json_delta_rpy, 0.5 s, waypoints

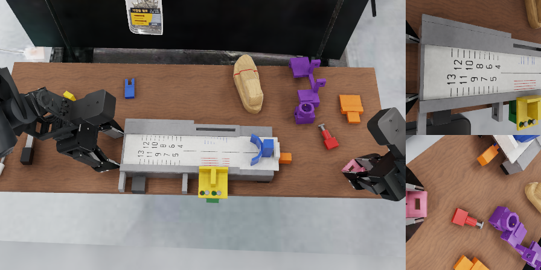R 464 -312 123, 36 38 -85, 73 -69 0, 33. L 483 165 121, 2 -57 -82, -100 -4 0, 62. Camera 144 -27 936, 42 2 -91, 5 -100 0

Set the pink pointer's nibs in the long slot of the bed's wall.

{"right": {"position": {"x": 0.1, "y": 41.2, "z": 73.3}, "rotation": {"roll": -0.4, "pitch": 1.0, "yaw": -4.1}, "grip": 0.00}, "left": {"position": {"x": 0.0, "y": 0.2, "z": -0.1}, "rotation": {"roll": 0.0, "pitch": -0.1, "yaw": -0.1}}}
